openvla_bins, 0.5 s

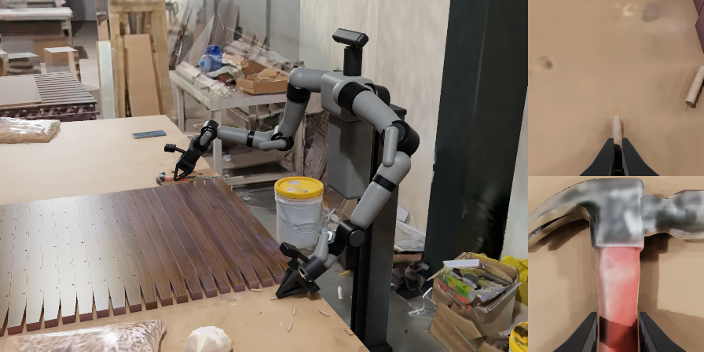R -350 6 2343, -58 76 28, 0 -34 94, 22. L 44 309 1528, -78 63 -4, -31 -32 89, 4. Camera 826, 0 -94 -34

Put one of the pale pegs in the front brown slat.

128 120 125 128 128 129 0 128 120 125 127 129 128 5
